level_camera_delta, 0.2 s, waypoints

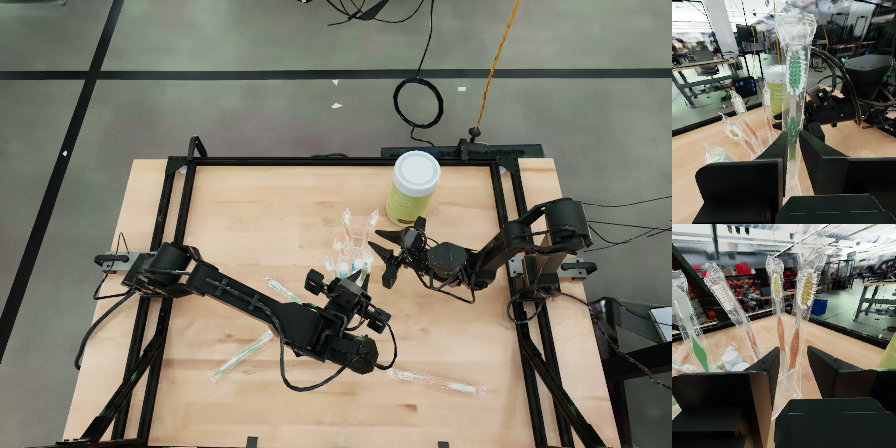R 79 919 381, -84 16 51, 53 6 85, 28. L 40 838 266, 48 31 82, 85 3 -52, 10. Camera 1035, -2 91 42, 100 2 0

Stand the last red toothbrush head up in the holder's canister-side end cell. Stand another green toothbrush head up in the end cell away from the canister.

R520478478500496499501 L503544501501500502490
